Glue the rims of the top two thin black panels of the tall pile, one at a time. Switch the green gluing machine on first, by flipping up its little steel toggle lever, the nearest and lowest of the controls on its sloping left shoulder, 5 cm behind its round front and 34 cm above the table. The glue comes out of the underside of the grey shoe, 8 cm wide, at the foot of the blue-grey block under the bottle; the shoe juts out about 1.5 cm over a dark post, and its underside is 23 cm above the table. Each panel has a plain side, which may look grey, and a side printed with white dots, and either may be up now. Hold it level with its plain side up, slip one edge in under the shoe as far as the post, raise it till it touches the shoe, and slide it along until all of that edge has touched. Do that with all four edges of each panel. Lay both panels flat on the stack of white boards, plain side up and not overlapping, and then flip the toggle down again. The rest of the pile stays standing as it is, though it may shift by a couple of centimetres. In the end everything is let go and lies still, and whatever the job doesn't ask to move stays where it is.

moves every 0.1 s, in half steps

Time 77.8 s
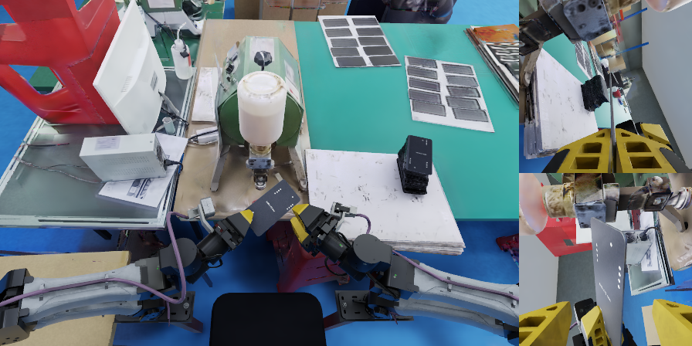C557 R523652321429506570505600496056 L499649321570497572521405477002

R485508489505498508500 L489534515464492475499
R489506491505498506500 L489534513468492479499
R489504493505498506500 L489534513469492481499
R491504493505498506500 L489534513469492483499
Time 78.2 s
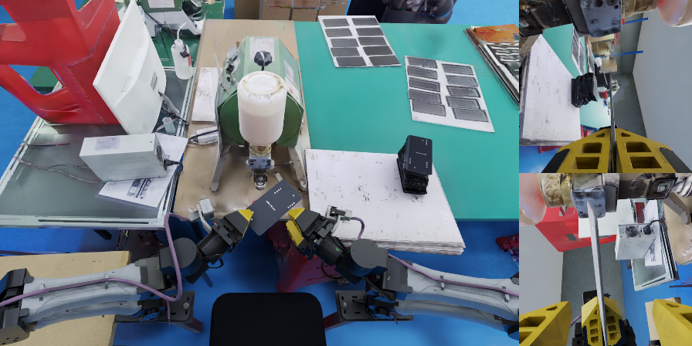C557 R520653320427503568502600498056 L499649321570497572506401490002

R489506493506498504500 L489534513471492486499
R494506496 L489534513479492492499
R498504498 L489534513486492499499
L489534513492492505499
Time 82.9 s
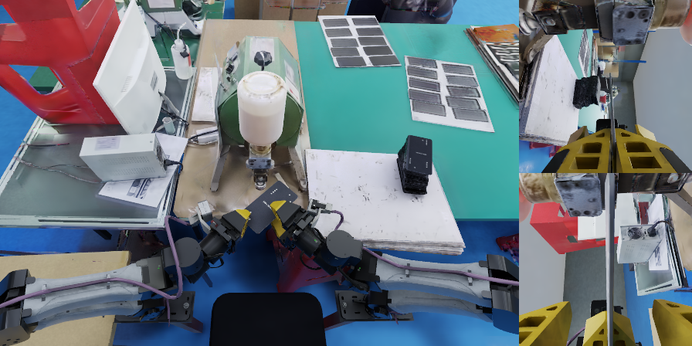C557 R511655326428502569501600499056 L497654323567502574502400502002

R500500500500500500460
R500500500500500500460
R500500500500500498464
R500500500500500498483
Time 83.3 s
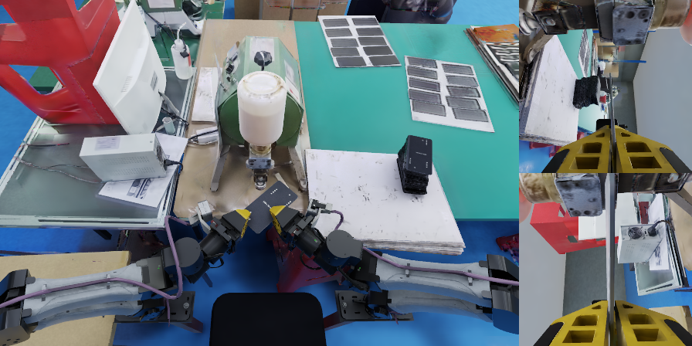C557 R511654326428501569500600499002 L497653323567502574501400502002

hold
R500506500
R500506500
R500506500
R500506500
R500506500
R500506500
R500506500
R500506500
R500506500
R500506500
R500506500
R500506500
R500506500
R500506500
R500506500
R500506500
R500506500
R500506500
R500506500
R500506500
R500506500
R500504500
R500504500
R500504500
R500504500
R500504500
R500504500 L500500500502500500540
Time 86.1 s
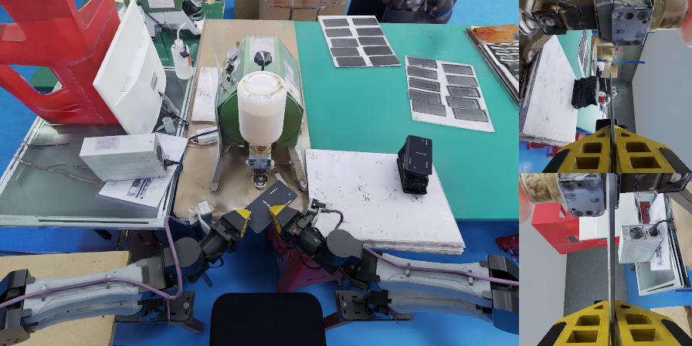C557 R511654326428502569502600499001 L497654323567502575502400501009

R500504500 L500500500502500500540
R500496500 L500496500500500496540
R502478500501500514500 L500494500497500492517
R502474500501500516500 L500494500497500492509
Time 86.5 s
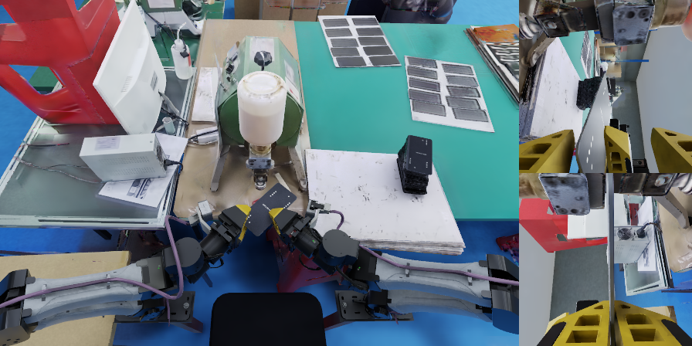C557 R510658326428507569508600499001 L497654323567503575505400500056

R502474500501500516500 L500494500497500492500
R502476500499500516500 L500494500497500492500
R502482500499500514500 L500494500499500494500
R502488500499500510500 L500496500
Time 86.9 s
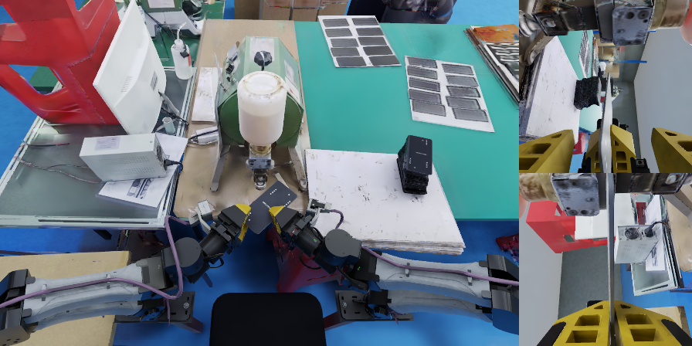C557 R510655326428503569503600499001 L497654323567502575502400501056

R502494498
L483500483
L469502465
L449502464498498504500
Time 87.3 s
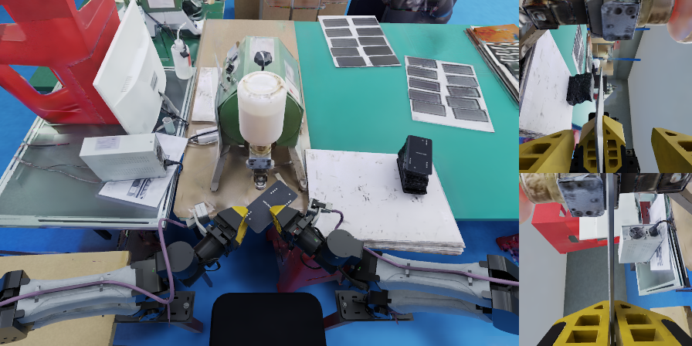C557 R511654326428501569500600499001 L495650319569498573497400500056

R500504500 L436514477495492512500
L431522506490484521500
L430522522488482527500
L431514536483480531500
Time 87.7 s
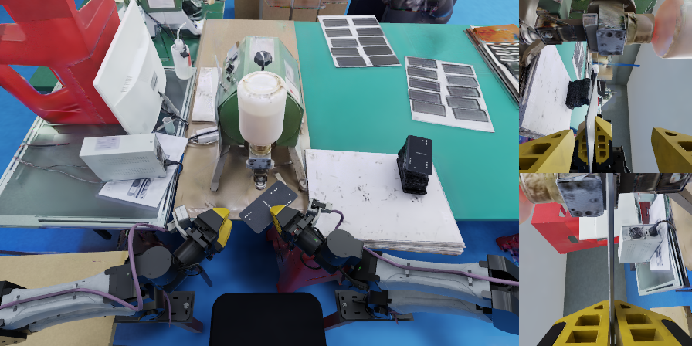C557 R511654326428501569500600499001 L484647319563501577498400503056

L426502542484480529500
R500504500531500466500 L431502538482484529500
R498502500564502435500 L435508535480490528500
R498502500592502409500 L441510529480494528500
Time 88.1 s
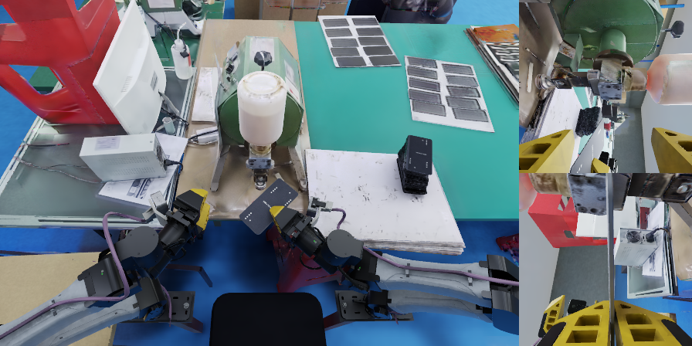C557 R511654326428501569515598514001 L471643328550511586505401510056

R500502500605502394500 L450508526480498526500
R500502502614502387500 L458506523480502524500
R500502502616502383500 L460506523480502524500
R500502502618502383500 L460502523480502522500
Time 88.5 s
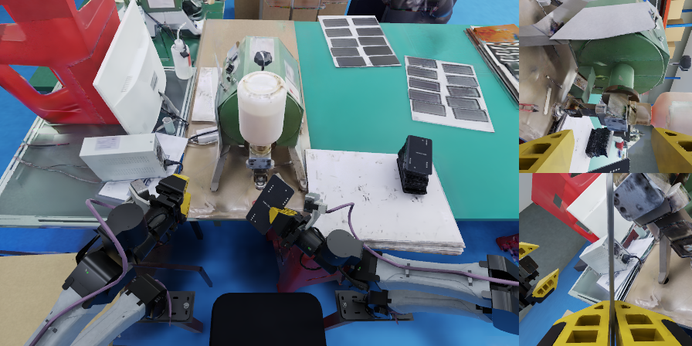C557 R511654326428501569556559558001 L460641335539522589512403519056

R500500502618502381500 L460496523480502522500
R500500502620502382500 L479500510487506517500
R500500502620502382500 L498506496491512511500
R500498502620502384500 L513512485493514507500
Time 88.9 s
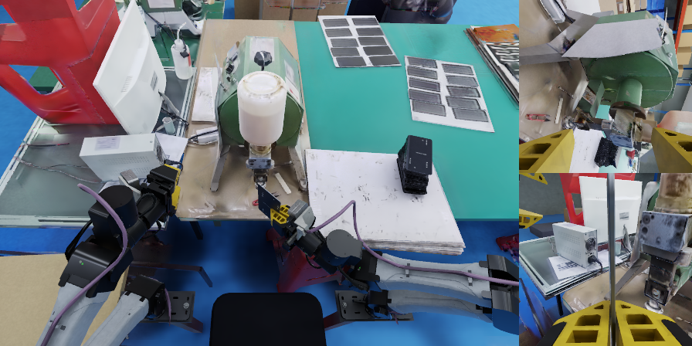C557 R511655326428502569568484572001 L455641339536530588517405525056

R500498500620502384500 L509508487496510506500
R498498500620502384500 L505502490500506506500
R498498500620502386500 L500500494500504506500
R498498500618502385500 L500498494
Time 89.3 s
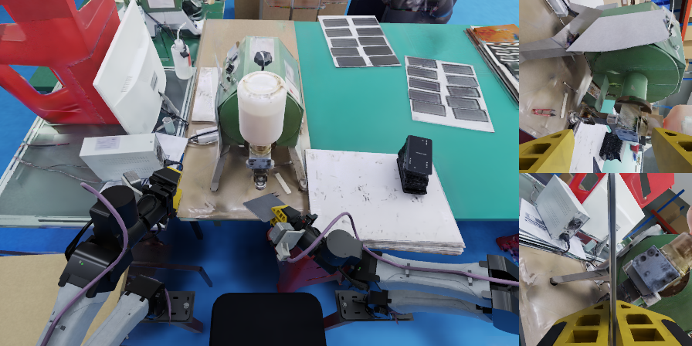C557 R511655326428502569539419543001 L456642338538532587519406526056

R498498500618502385500 L500496496
R498498500585502417500
R498498500554502448500
R505506508526518474500
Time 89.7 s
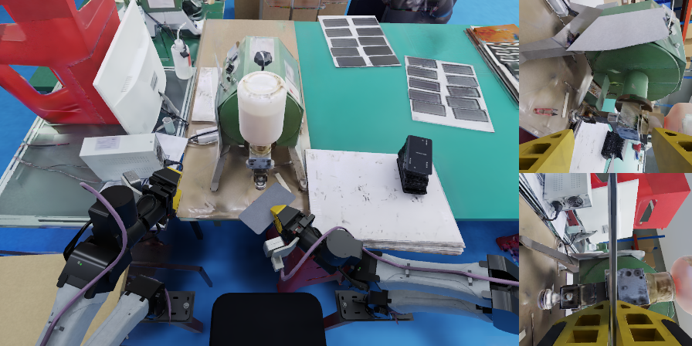C557 R511654326429502570503400506001 L456641337538533586521406526056

R512514519513534489500
R520522528506548499500
R529520535504556504500
R537510539505560510500
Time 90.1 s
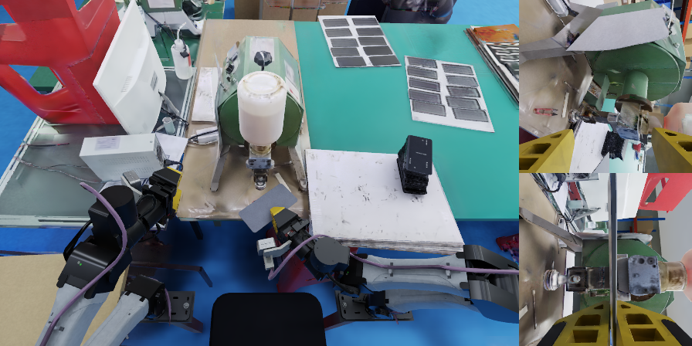C557 R512660329443504582498400503001 L456641337538532586521406526056

R541502540505562514500
R543502538505564516500
R541500534504564518500
R537494533504562520500
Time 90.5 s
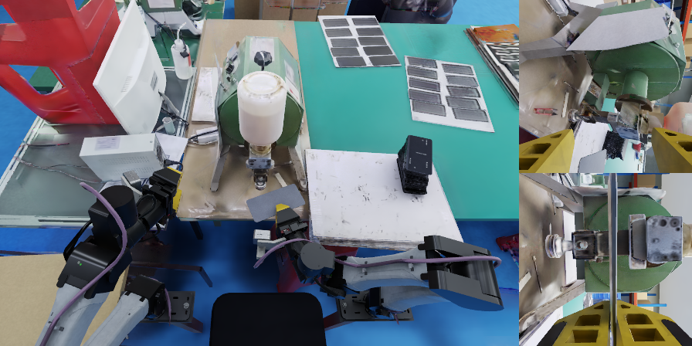C557 R517666335469501595499400501001 L456641337539532586521406526056

R534486531504560522500
R526480520504544520500
R522482522503534516500
R518486522503526512500
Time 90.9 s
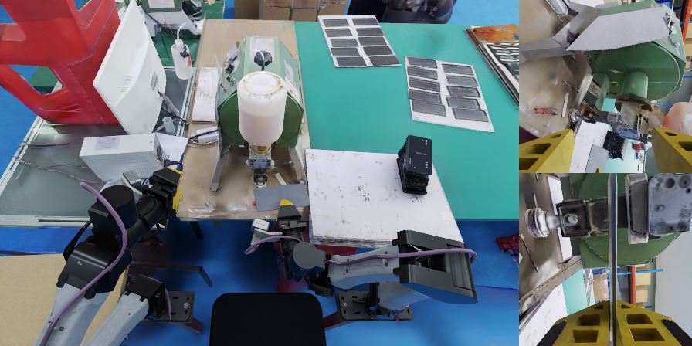C557 R520665338488498599505400499001 L456641337539532586521406526056

R510490523501522508500
R504494522501516506500
R500492522500510504500
R498492522500506504500
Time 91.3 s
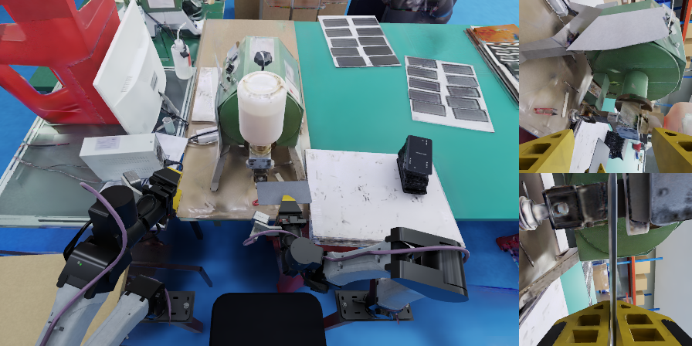C557 R522664341495497600508400498001 L456641337539532586521406526056

R496492522
R494494520
R489496513
R487496507
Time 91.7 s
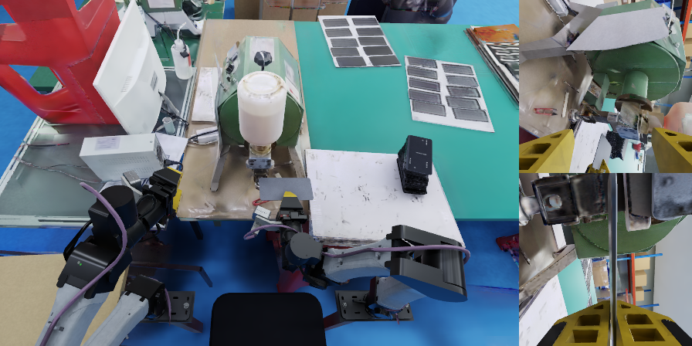C557 R523664343498497600508400498001 L456641337539532586521406526056

R488496505
R488496505
R488496503
R488496503
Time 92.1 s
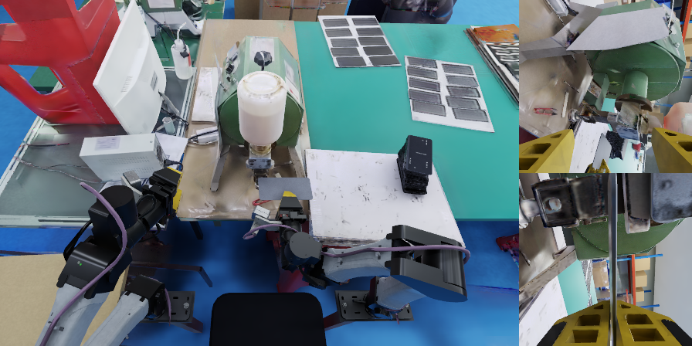C557 R522663344497497600508400498001 L456641337539532586521406526056

R492498503
R494502501
R498506502
R498504502
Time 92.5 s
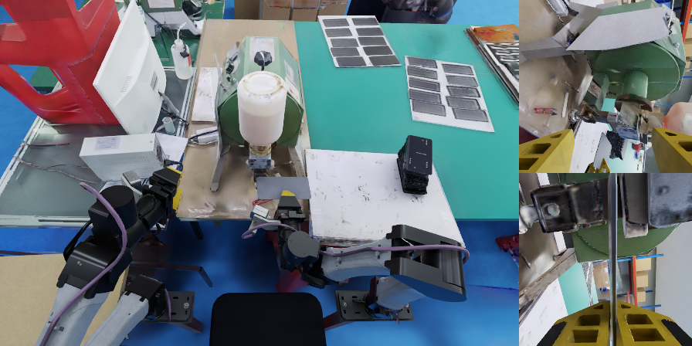C557 R521663344497498600509400498001 L456641337539532586521406526056

hold
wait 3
R501500506
R501500512
R501500514
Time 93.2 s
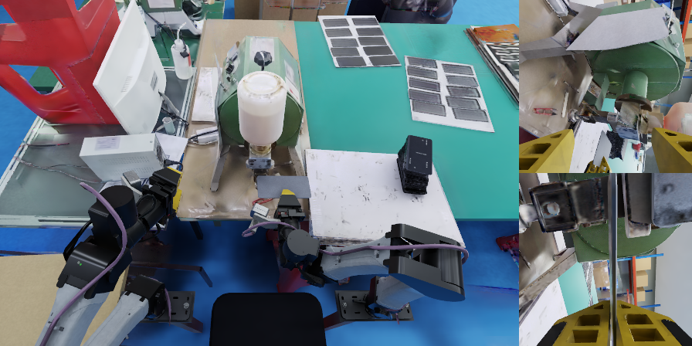C557 R522664345497498600509400498001 L456641337539532586520406526056

R499500514
R497500514
R497500514
R497500514
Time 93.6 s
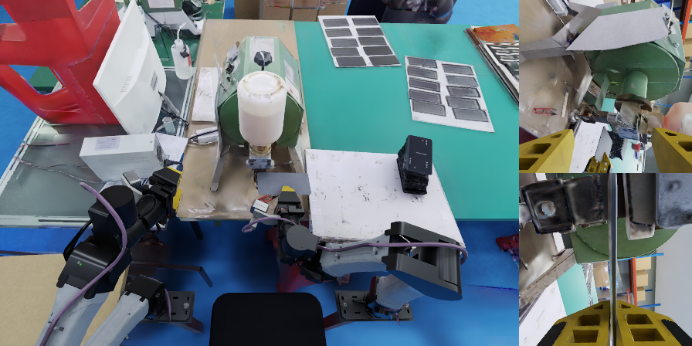C557 R522663348498498600509400498001 L456641337539532586520406526056

R497500514
R497502512
R497502512
R497502514
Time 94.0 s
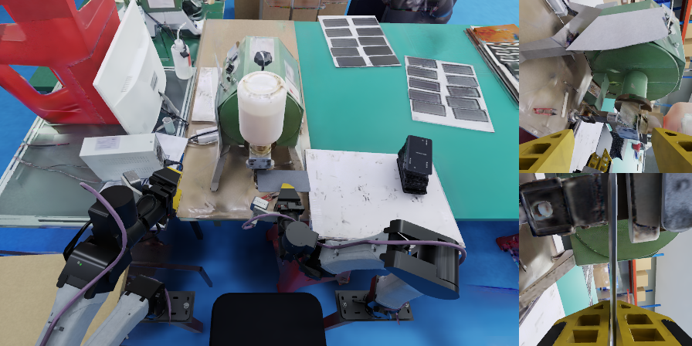C557 R522664350497498600509400498001 L456641337539532586520406526056

R499500516
R499500516
R499500518
R500500500
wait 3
R500500498
R500500496
R500500494
R501500492
R501500492
R502500494
R502500494
R502500494
R504500496
R504500496
R504500496
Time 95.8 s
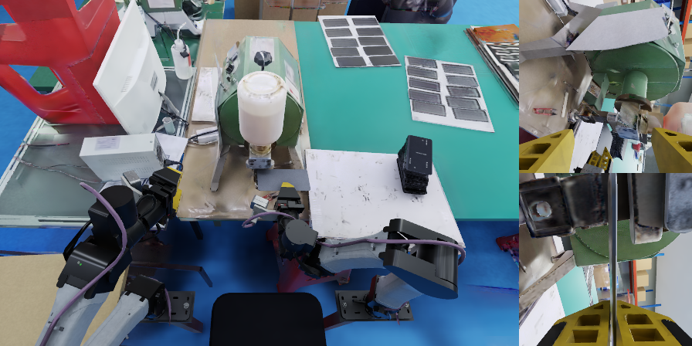C557 R522664351498498600509400498001 L456641337539532586520406526056

R504500496
R502498496
R502496498
hold
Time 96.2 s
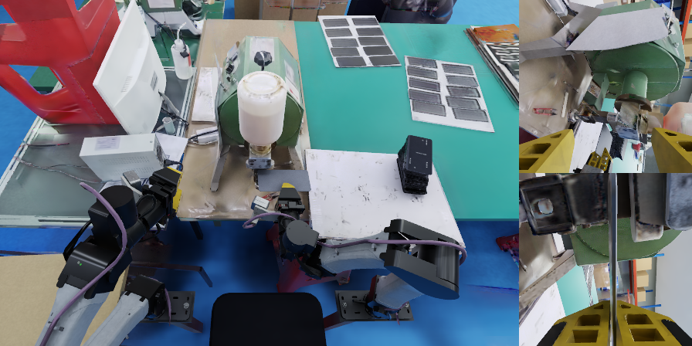C557 R522664350497498600509400498001 L456641337539532586520406526056

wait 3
R500498500
R500496500
R500490500
R498486500
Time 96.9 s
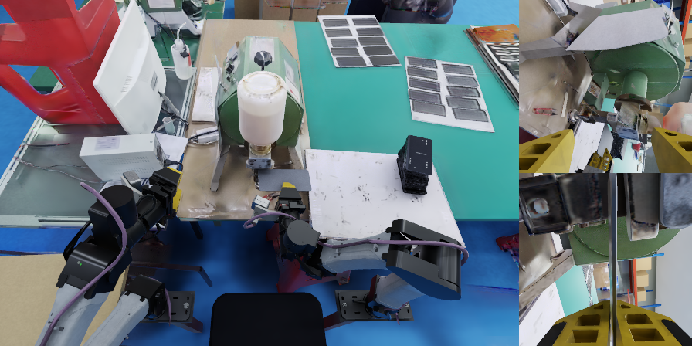C557 R522663350497498600509400498001 L456641337539532586520406526056

R498484500
R496484502
R494482501
R494480501
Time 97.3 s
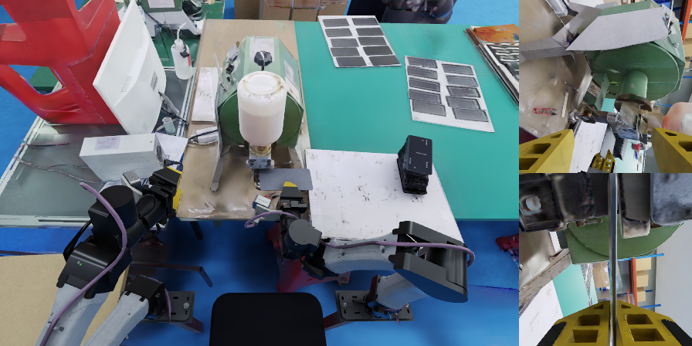C557 R523661350497498600509400498001 L456641337539532586520406526056

R492476503
R492474503
R492474503
R492472503
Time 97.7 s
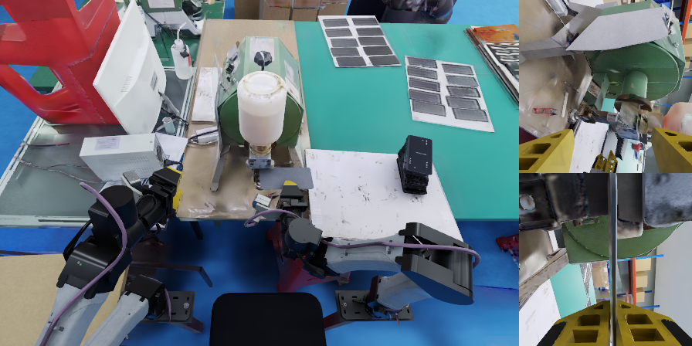C557 R523660350497499600507400499001 L456641337539532586520406526056

R492468503
R492464503
R492466503503500506500
R492468503503500508500
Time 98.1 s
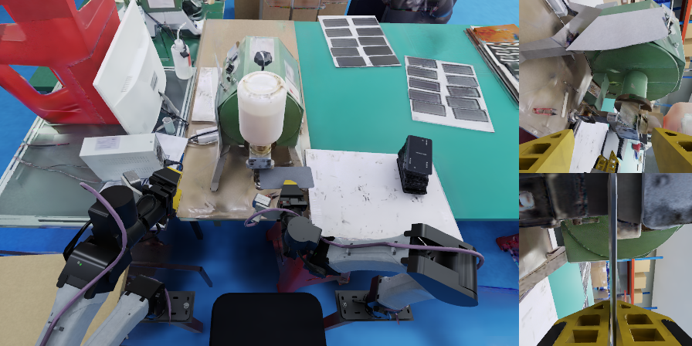C557 R523659350497500600503400500001 L456641337539532586520406526056

R490470503503500510500
R492470503503500510500
R492470503503500512500
R492472503505500512500
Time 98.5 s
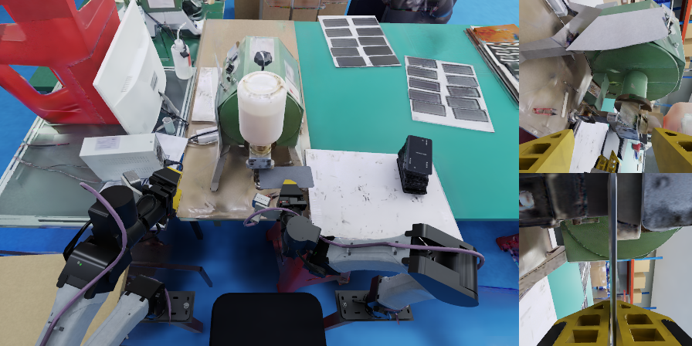C557 R523659350498500600502400500001 L456641337539532586520406526056

R492472503505500512500
R494474503505500514500
R500500500500500500500
R500500500
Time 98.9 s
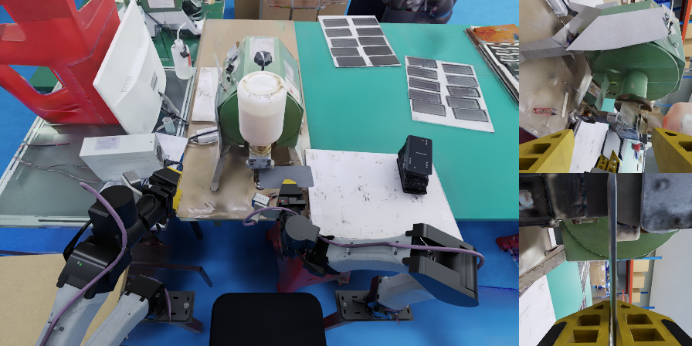C557 R523659350498500600501400500001 L456641337539532586520406526056

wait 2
R490504501503496508500
R478508502505490516500
R466508501505490516500
R456504500505492512500
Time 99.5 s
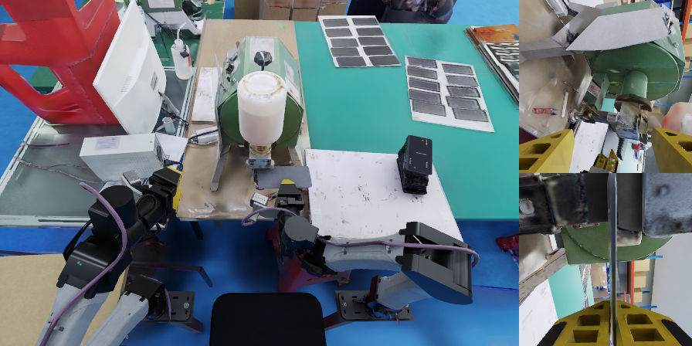C557 R521659350498499600504400499001 L456641337539532586520406526056

R450500498503492506500
R446498496504492504500
R444498495502490502500
R440496497502488500500
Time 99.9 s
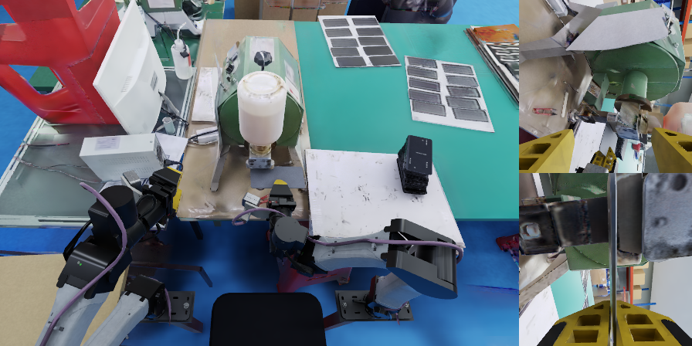C557 R516659350500499600504400499001 L456641337539532586520406526056

R438496497502488500500
R434496497502486500500
R430498496502484500500
R430498496502484500500
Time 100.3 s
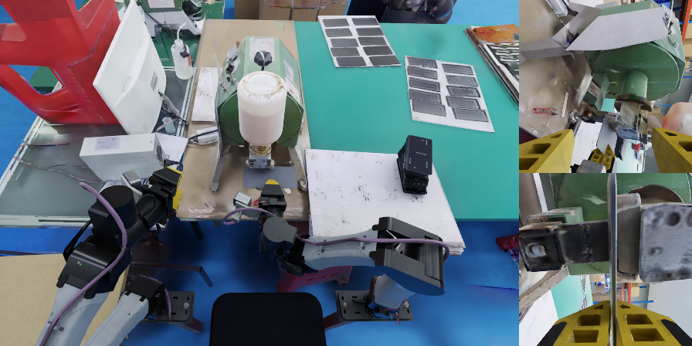C557 R511659350502499600502400499001 L456641337539532586520406526056

R428500496502482498500
R426502496502482498500
R426502496502482498500
R426504496502482496500
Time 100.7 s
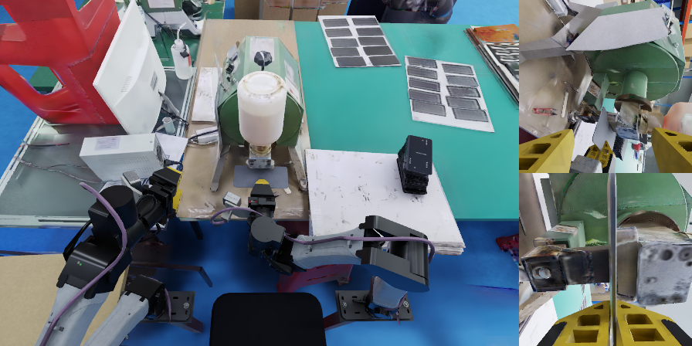C557 R505659350503499600501400499001 L456641337539532586520406526056

R428504494502480496500
R426506494502480494500
R426506494502480494500
R424508492503480492500
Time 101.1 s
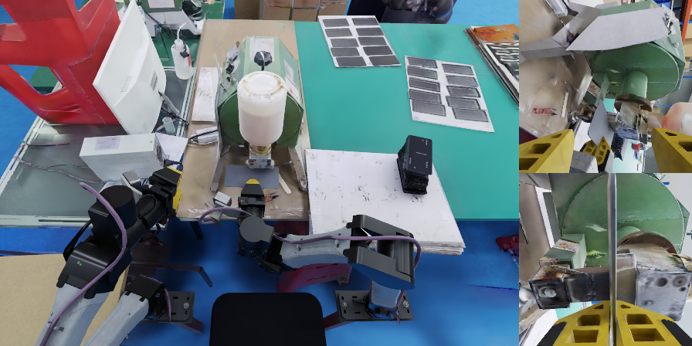C557 R498659350503498600501400498001 L456641337539532586520406526056

R426508492503480490500
R427510490501480488500
R439510491501482488500
R449510490501482488500
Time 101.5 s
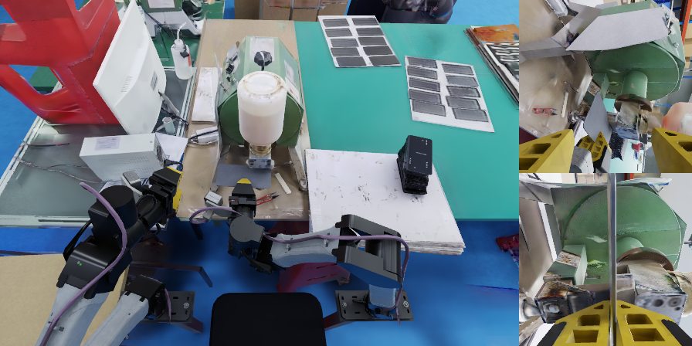C557 R493659350503498600501400498001 L456641337539532586520406526056

R457510488501480488500
R461510489501480490500
R464520479501480490500
R464532469501480490500
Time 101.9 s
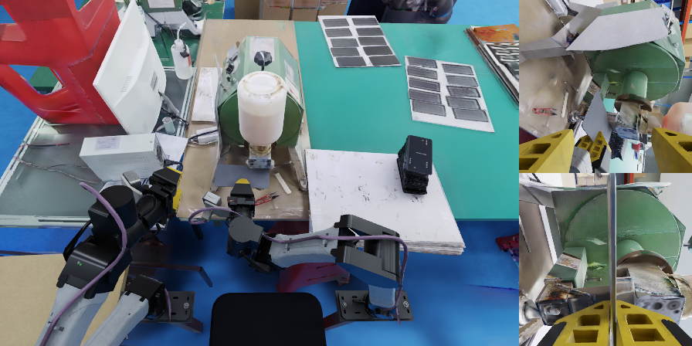C557 R492659350501498600501400498001 L456641337539532586520406526056

R479534444501482490500
R498538424501488490500
R509538439499494488500
R532538458499492484500
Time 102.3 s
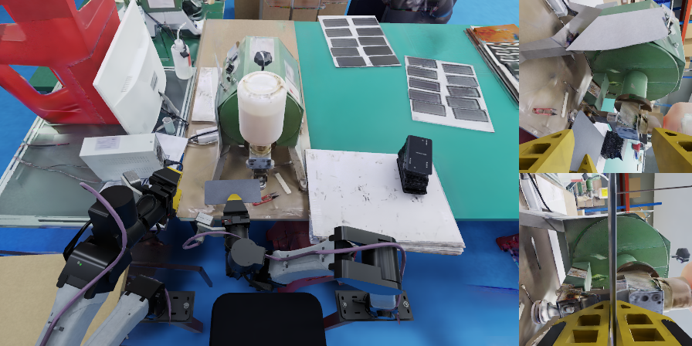C557 R487660338490495599506400496001 L456641337539532586520406526056

R546534474499486482500
R554534480500476480500
R546526482501464482500
R536528483501456484500
